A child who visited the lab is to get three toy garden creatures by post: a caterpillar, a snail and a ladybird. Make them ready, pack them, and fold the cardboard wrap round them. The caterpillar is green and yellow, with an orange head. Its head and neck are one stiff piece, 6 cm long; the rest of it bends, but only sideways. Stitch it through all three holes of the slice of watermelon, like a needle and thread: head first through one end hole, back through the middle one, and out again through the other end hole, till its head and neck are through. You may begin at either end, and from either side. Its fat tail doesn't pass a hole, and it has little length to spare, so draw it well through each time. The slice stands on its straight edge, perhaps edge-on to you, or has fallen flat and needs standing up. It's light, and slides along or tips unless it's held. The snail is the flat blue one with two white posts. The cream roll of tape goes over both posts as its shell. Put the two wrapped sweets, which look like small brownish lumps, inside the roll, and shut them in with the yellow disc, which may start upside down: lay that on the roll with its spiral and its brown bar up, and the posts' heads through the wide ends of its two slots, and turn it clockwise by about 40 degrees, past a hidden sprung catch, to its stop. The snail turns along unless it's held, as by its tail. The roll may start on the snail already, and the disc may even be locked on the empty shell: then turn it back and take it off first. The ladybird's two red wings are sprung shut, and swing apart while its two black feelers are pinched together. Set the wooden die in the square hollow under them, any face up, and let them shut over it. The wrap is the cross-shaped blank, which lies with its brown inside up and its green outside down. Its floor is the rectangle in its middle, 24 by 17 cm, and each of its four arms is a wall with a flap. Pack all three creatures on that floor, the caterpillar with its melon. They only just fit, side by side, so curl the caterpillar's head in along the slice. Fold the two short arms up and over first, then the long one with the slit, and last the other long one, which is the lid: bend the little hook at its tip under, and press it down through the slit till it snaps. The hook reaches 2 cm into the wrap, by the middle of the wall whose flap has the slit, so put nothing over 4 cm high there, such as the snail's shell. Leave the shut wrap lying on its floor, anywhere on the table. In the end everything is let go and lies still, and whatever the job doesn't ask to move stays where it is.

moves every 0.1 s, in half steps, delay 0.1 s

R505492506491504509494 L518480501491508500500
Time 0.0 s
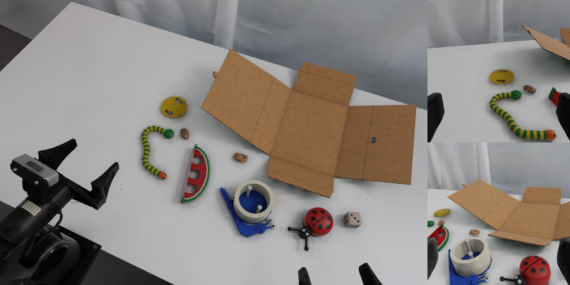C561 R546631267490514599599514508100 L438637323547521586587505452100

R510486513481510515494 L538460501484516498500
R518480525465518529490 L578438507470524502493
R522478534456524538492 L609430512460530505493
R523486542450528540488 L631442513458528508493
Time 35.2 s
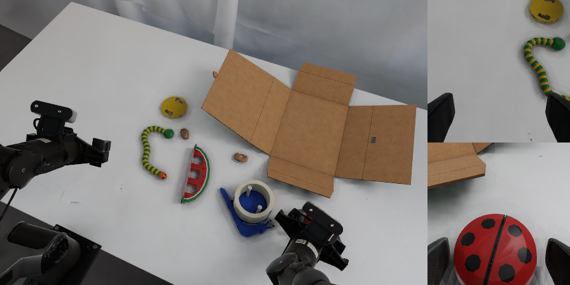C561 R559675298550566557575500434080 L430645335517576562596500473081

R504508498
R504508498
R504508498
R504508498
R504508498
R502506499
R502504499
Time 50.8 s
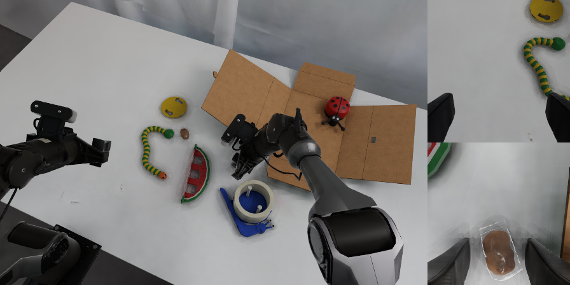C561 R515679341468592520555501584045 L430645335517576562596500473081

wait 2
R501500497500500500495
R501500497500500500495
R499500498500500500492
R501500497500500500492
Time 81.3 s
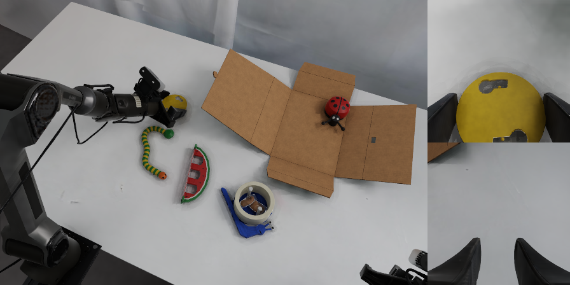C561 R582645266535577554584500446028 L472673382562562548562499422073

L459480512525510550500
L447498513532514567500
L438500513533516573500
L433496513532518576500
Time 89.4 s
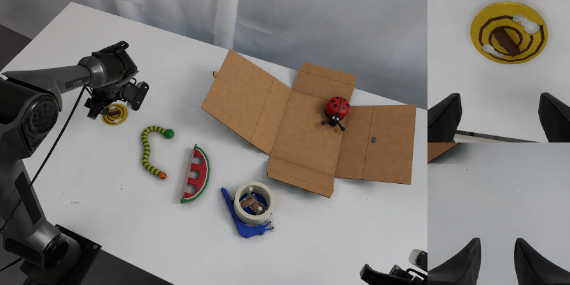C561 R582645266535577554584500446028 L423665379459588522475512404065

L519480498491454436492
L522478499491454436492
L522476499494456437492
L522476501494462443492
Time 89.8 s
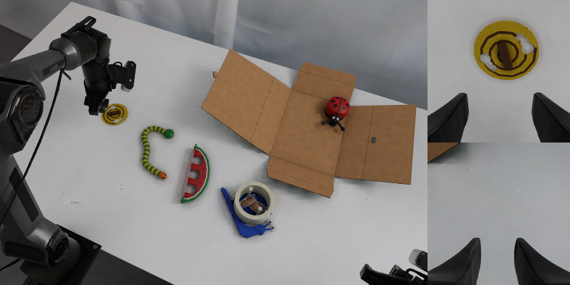C561 R582645266535577554584500446028 L424665377486599506507507401053

L520476504498466451492
L519476507501476462492
L515478509503482472492
L512480512504490480492
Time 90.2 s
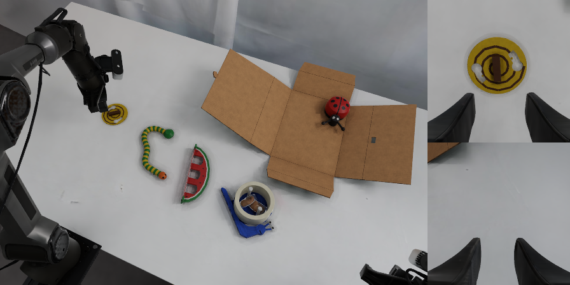C561 R582645266535577554584500446028 L425664375504600501524500403042

L510480513505494487492
L508480514507496490492
L508482514507498492492
L507482515508500494494
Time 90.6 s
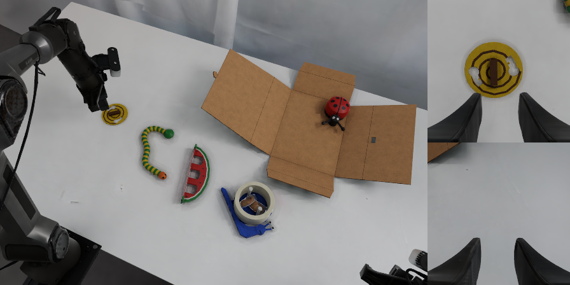C561 R582645266535577554584500446028 L426664375510600500528497404030

L507482515506500495500
L507482515507500497500
L505482515507500497500
L505484515507500497500
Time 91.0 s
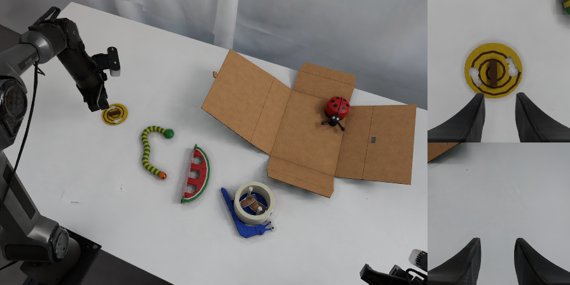C561 R582645266535577554584500446028 L426663375510599500528497404026

L507484515507500497500
L507484515507500497500
L507484515507500497500
L505484515507500497500
L505484515507500497500
L505486511506500495500
L506488508505500496500
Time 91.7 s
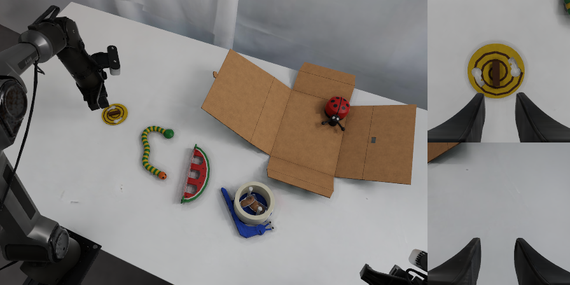C561 R582645266535577554584500446028 L426663375510599501528498404026

L504490509505500498500
L504488509505500498500
L504488509505500498500
L504490509505500498500
L504490509505500498500
L504488509505500498500
L504488509505500498500
L504490509505500498500
L504490509505500498500
L508506512507498497500
L513524514509498496500
L515542513507498497500
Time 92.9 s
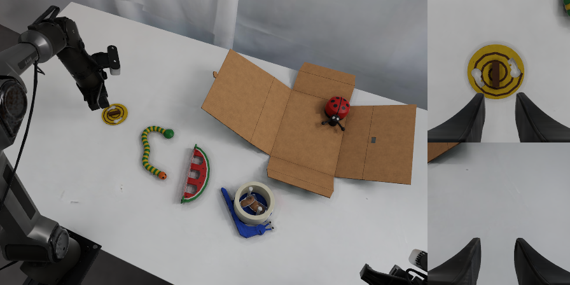C561 R582645266535577554584500446028 L426664376511599502528499404026

L512552512505496496500
L513556509
L513552509
L512550508
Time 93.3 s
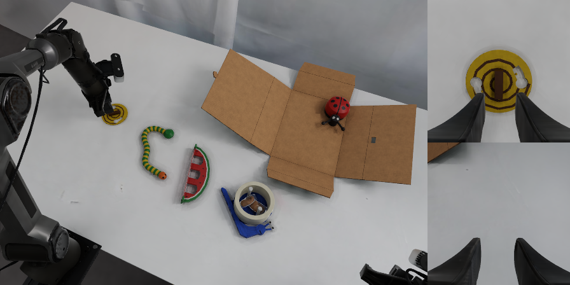C561 R582645266535577554584500446028 L427672376511599503530499405026

L512548508
L510534507
L510518507
L510506507
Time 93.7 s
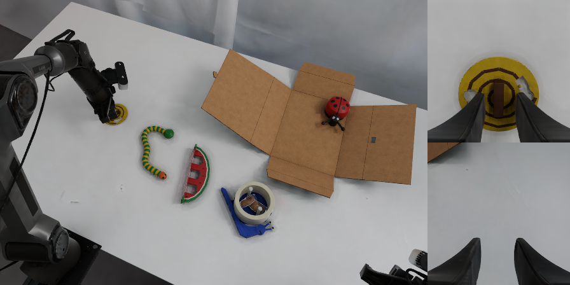C561 R582645266535577554584500446028 L427678377511599503530499405026

L509504505
L507502506
L507502506
L507502506
L507504506
L507504506
L506502504
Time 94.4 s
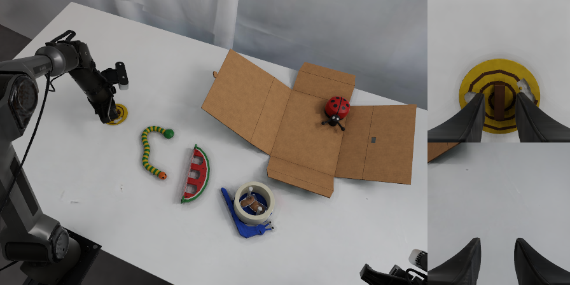C561 R582645266535577554584500446028 L427678377512599503530500405026

L505502502
L505502502
L505502502
L505502502
L505502502
L503502503
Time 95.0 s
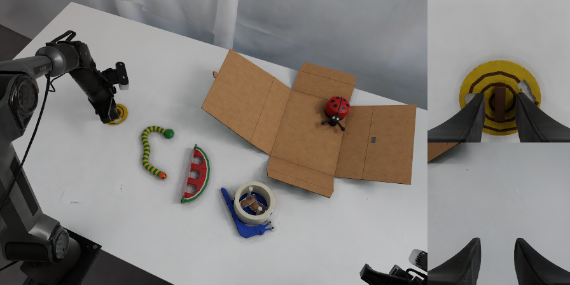C561 R582645266535577554584500446028 L428678377512599504530500405026

hold
hold
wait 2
L500500500500500500491
L500500500500500500491
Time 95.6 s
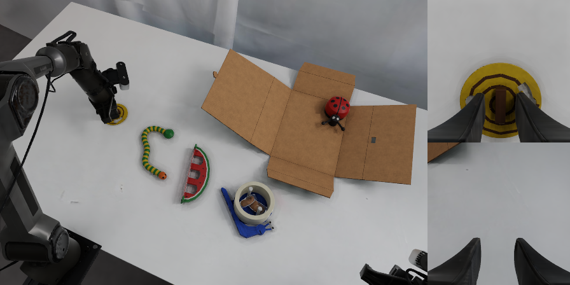C561 R582645266535577554584500446028 L428678377513599504530500405024

L500500500500500500485
L500500500500500500487
L500500500500500500491
L500500500500500500492
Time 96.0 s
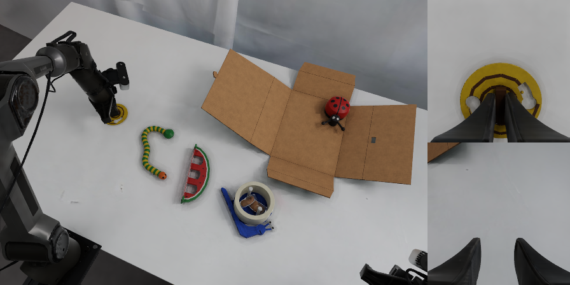C561 R582645266535577554584500446028 L428678377513599504530500405008

L500500500500500500495
L500500500500500500495
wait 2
R483500525504490500500 L499484498
R468498550509478500500 L498470496498500501492
R438500583516462502493 L522456477
R419508602517452503493 L546442462
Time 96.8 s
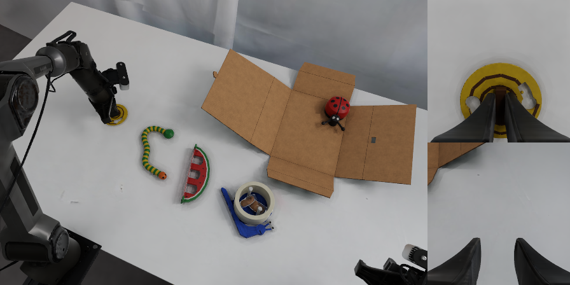C561 R578644271530574559588502453026 L429677377513599503530499405008

R396518604517448503492 L580448435503496501492
R385526596515448504495 L599464414
R376532580514450502492 L610474404498494501492
R372536571513452501494 L612476408500492500492
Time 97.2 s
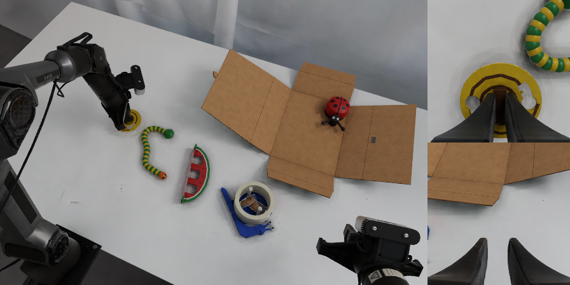C561 R561645288509568573598507482015 L443671365513599502530498405008

R366544554513456494494 L613474410504492498492
R365552541511458491500 L611474410504492500492
R367558521511460482492 L613474410504492500492
R371564506513462475495 L611474410504490500492
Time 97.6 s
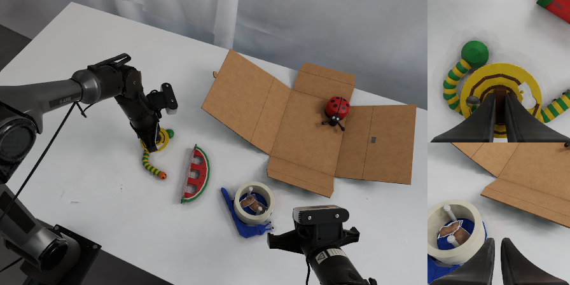C561 R534654298487563577599504513000 L466668346513599502532498405008

R384570482515464460500 L611474410504490498492
R394572469520464452500 L613472410504490498492
R426560463522470451500 L614470411504492498492
R453546464522476455500 L617468414504492498492
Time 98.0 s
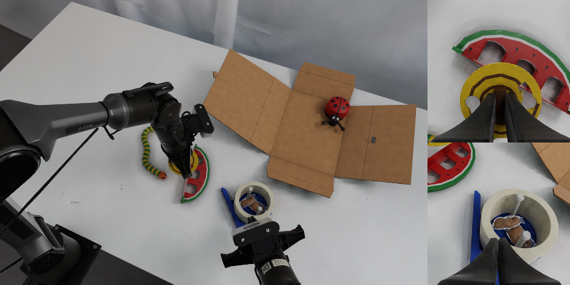C561 R516664295483560578593484533000 L483665332513599503534498406008

R477528473517484466500 L616472412502492499492
R490520478514490472500 L614476411502490499492
R500514485509494481500 L597478423503492501492
R506512489504496485500 L584480438503492501492
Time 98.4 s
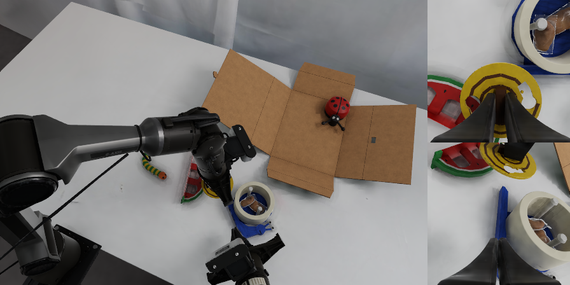C561 R509668291484554583585465539000 L503662316513599503536498407008

R509512491502498490500 L560484458503494501492
R509510491500498491500 L542486472503494501492
R510510493499500494500 L527488486
R511510495 L518488496
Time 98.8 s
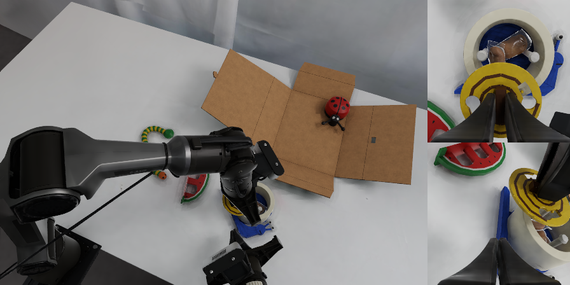C561 R509668290485553583583462540000 L513661307513599503538498408008

R511510495 L510490502
R511508495 L505490506
R511508495 L503490507
R511508495 L503490507
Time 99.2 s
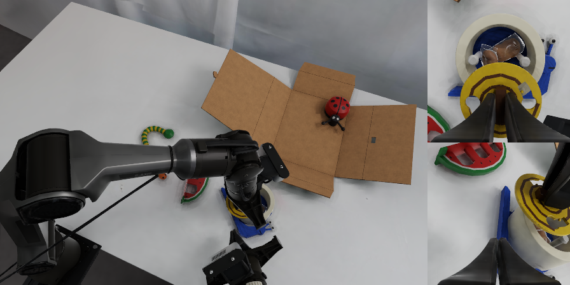C561 R509668290485553583583461540000 L515660306512599503539498408008

R511508495 L503492507
R509508496 L501492508
R509508496 L502492510
R511508495 L502492510
R509508496 L502492510
R509508496 L502490510
R511508495 L502490510
R511508495 L501492508
R509508496 L501494506
R511508495 L501494506
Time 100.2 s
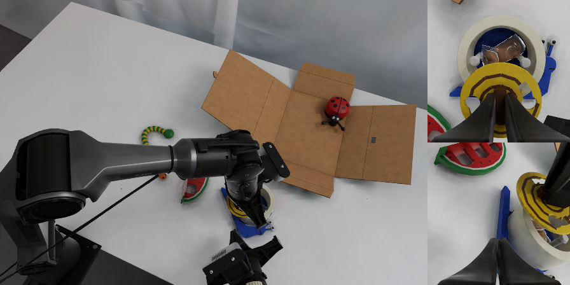C561 R509668290485553583583461540000 L515660306512599504539499408008

R511508495 L502496504
R511508495 L502496504
R511508495 L502496504
R509508496 L502496504
R507508497 L502496504
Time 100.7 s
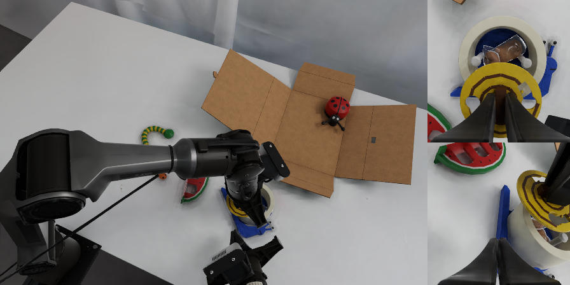C561 R509668290485553583583461540000 L515660306512599504539499408008

R505506498 L501496502
R504504498 L501496502
R504504498
R504504498
R504504498
R504504498
R504502498
R504504498
R504504498
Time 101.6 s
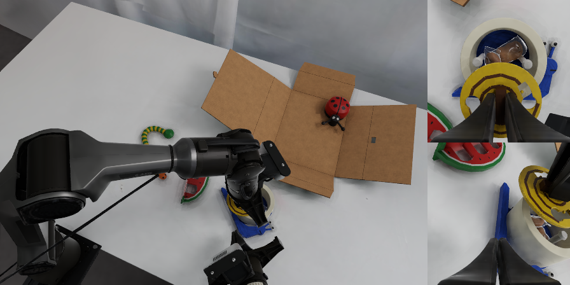C561 R510669290486554583583460540000 L515659307512599505539500408008

R504502498
R504502498
R495510509499502498500 L511504506
R484518518499506498500 L525510511500502500492
R477522526500508500500 L533514516500504500492
R474518529501508502500 L531516515500506500492
R481512522 L522512510500506500492
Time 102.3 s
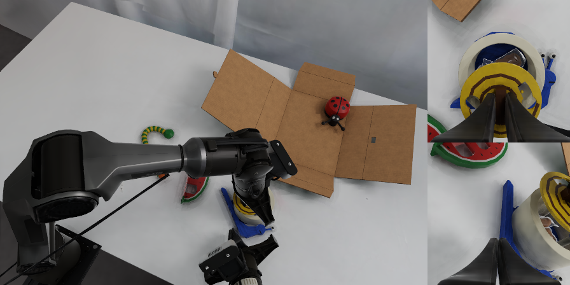C561 R508672293489555583583459538000 L520661308513599505539500408008

R491514515 L512510508
R498516510 L508508507
R498516510 L505510506
R498514510 L505510506498504501492
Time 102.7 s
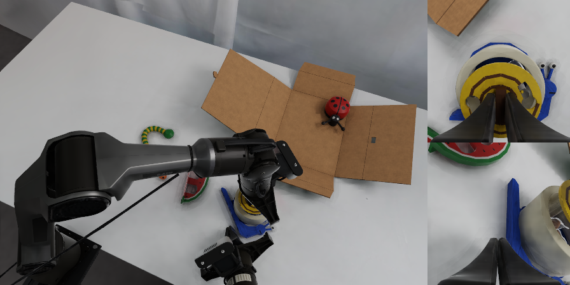C561 R507675294491555583583459537000 L522662309513599505537500407008

R497508508 L504508505
R500504509 L503504503
R504504509
R506504508
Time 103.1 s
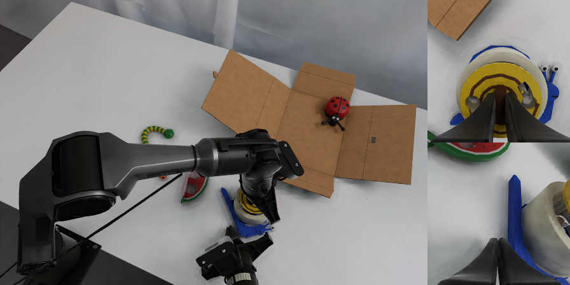C561 R507677295490555583584459537000 L523663309512599505536500407008

R504504505
R503502503
hold
hold
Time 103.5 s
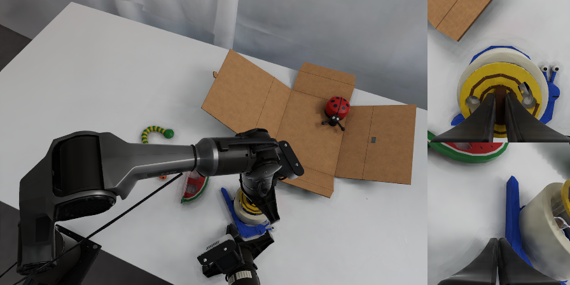C561 R508677296490554583584460536000 L523663309512599505536500407008

hold
hold
hold
hold
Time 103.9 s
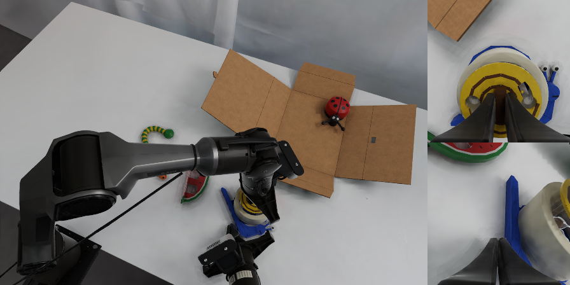C561 R508677296490554583584460537000 L523663309512599505536500407008

hold
hold
L500506500
L500510500
L500514500
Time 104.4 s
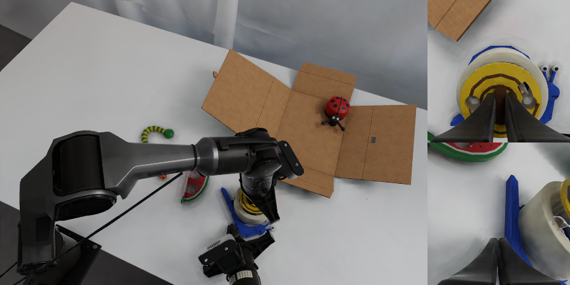C561 R508677296490554583584460537000 L522664309512599504536500407008

L500518500
L500516500
L500514500
L498510501
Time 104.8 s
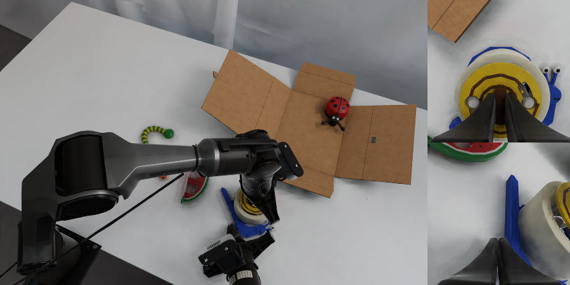C561 R508677296490554583584460537000 L523665309512599504536500407008

L498506501
L498506501
L497506499
L497506499
L497506499
L499506498
L499506498
L500504500
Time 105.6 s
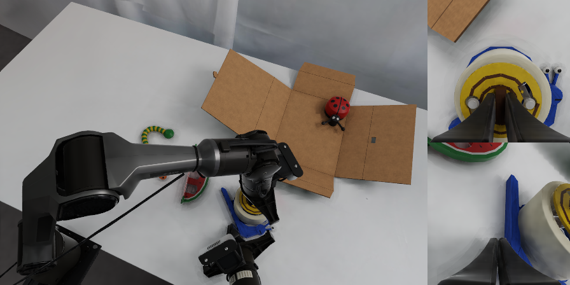C561 R508677296490554583584460537000 L523666309512599504536500407008

hold
hold
hold
hold
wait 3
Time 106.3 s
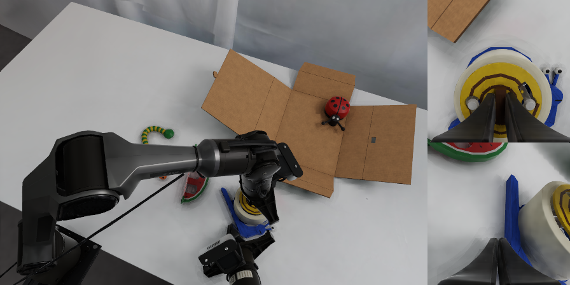C561 R508677296490554583584460537000 L523666310512599504536500407008

hold
hold
L499500498500500500514
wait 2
L500498500500500500491
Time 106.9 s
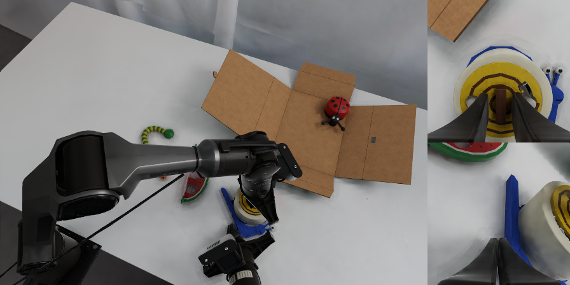C561 R508677296490554583584460537000 L523666309512599504536500407020

L500498500500500500491
L500498500500500500495
hold
hold
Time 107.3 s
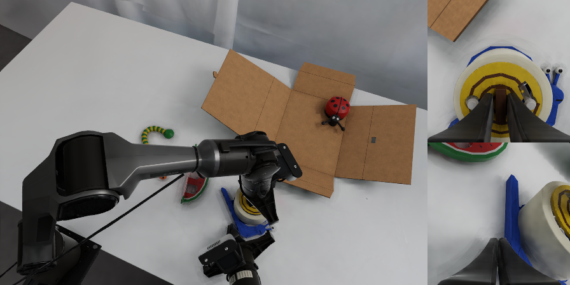C561 R508677296490554583584460537000 L522666309512599504536500407012

hold
L502498499502514499500
L501498497502526499500
L501500497502538499500
L502500499500542500500
L500498500502542499495
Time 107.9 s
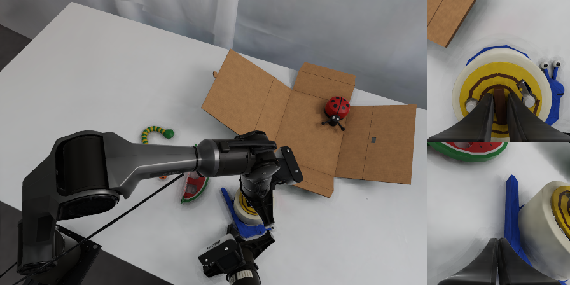C561 R508677296490554583584460537000 L523666309513599503522500402012

L500498500502542499495
L502498499502542499492
L502498499500542500495
L502498499500542500495
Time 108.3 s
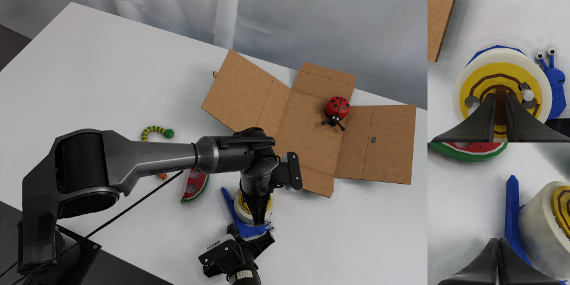C561 R508677296490554583584460537000 L523666309513599500495500400008

L500498500501542502492
L500498500501544502492
L500498500501544502492
L500498500501544502492
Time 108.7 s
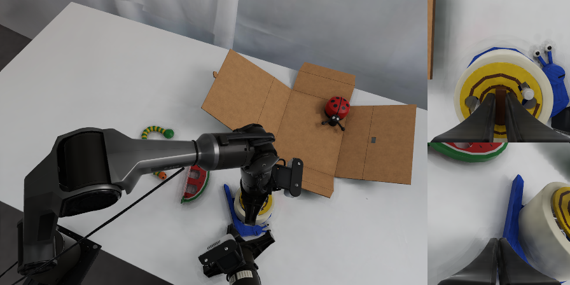C561 R508677296490554583584460537000 L523666309514599497475501403008

L497498499501542502492
L497498499501530502492
L500498500500516500492
hold
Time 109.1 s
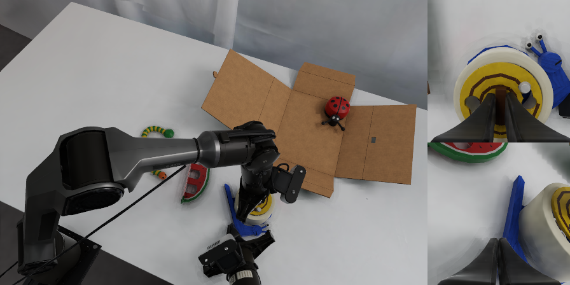C561 R508677296490554583584460537000 L523666309512599495455501411008

hold
hold
hold
L500498500500500500514
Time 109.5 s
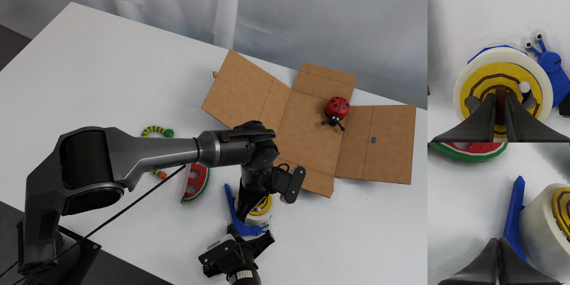C561 R508677296490554583584460537000 L523666309512599494455501411008

L501498502500500500514
L500498500500500500510
hold
hold
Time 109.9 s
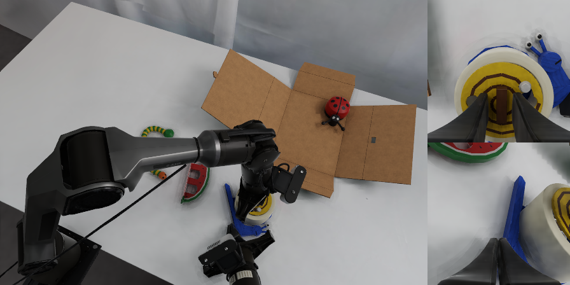C561 R508677296490554583584460537000 L523666309512599494454501411021

hold
R491490491 L500484500
R483478481 L500468500501500497500
R487454486496504511500 L495452502494500481500
R497434497495510522500 L487440506487500466500
R525420522491518539500 L483438510477500449505
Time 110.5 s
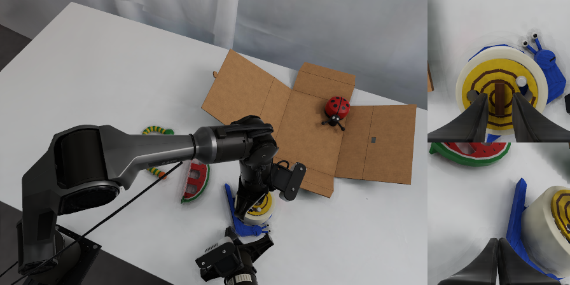C561 R507672293489556582586464536000 L522661309518598491454500411021

R549414541488522551500 L481444511471500441505
R577410544487526554500 L484454509473502444500
R592410538489524553500 L487460506476502452500
R605416519492524541500 L491468504484502464500
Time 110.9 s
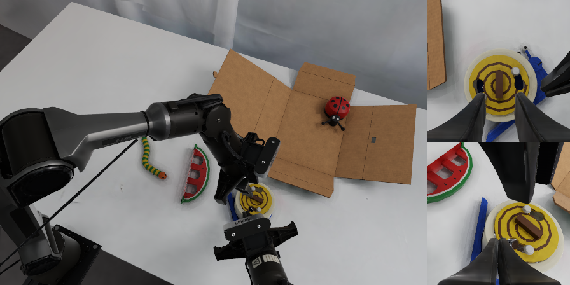C561 R517660299487558580597490524000 L519654311543587476454498411025

R612422505494524531500 L494476501488500473500
R617432487494526520500 L496482500494500481500
R620440474493528514500 L496488500496500486500
R622450458492532506500 L496490500499500492500
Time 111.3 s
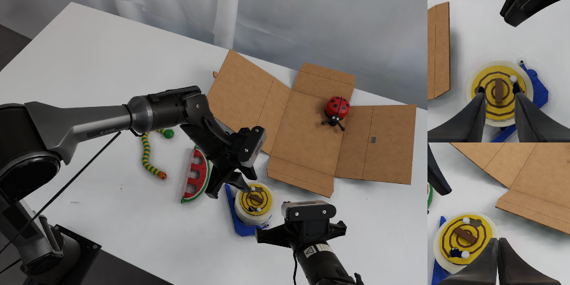C561 R540649298491561579599510503000 L518651311556577469453499412025

R624458449492536501500 L497494499
R620468435488540499500 L497496497
R618474425487542495500 L497496497
R613480414484546494500 L497496499
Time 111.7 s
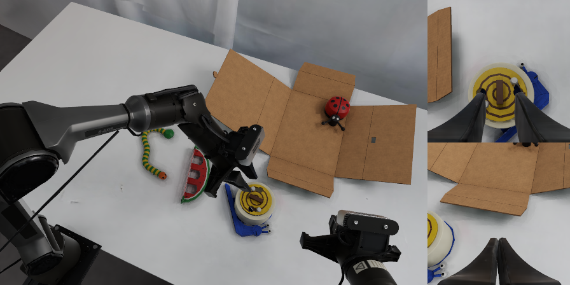C561 R558645289505566575598511483000 L518650311557576469452499412025

R609486405483546492500 L497496499
R590490411484542494500 L497496499
R570494422484536494500 L497496499
R549494443487528495500 L497496499
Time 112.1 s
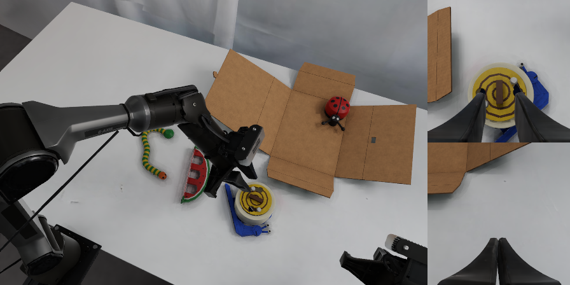C561 R576646272526575561590504456000 L518650311557576469452499412025

R538492457491522495500 L497496499
R526486475496514495500
R519484485500508496500
R511482495503504497500
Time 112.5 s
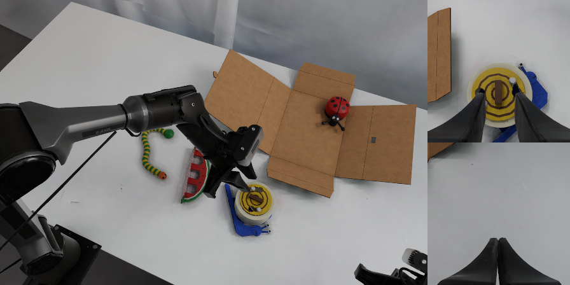C561 R580647266532578553585501447000 L517650311557576469453500412025

R507482501
R504482505
R502482505
R502482505
